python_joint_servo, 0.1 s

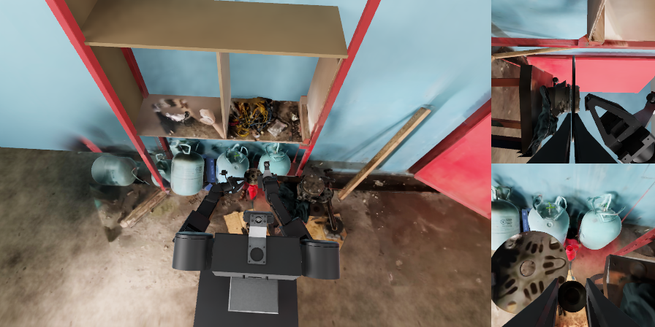R joints -16 4 32 -92 -6 -23 63, 480 -49 143, 67 12 -73, 18 -98 0, 27. L joints 17 -14 -29 58 112 -21 -45, 470 57 106, 48 -88 0, 1 1 100, 3. Camera -143 40 1389, 49 1 -87, 6 -100 2
right.servo_j([-0.285, 0.062, 0.565, -1.612, -0.098, -0.400, 1.092])
right.gripper.move(0.027)
left.servo_j([0.301, -0.247, -0.506, 1.020, 1.963, -0.366, -0.790])
left.gripper.move(0.003)

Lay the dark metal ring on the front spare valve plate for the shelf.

right.servo_j([-0.334, 0.031, 0.628, -1.565, -0.141, -0.315, 1.044])
right.gripper.move(0.000)
left.servo_j([0.300, -0.250, -0.504, 1.019, 1.964, -0.372, -0.793])
left.gripper.move(0.000)
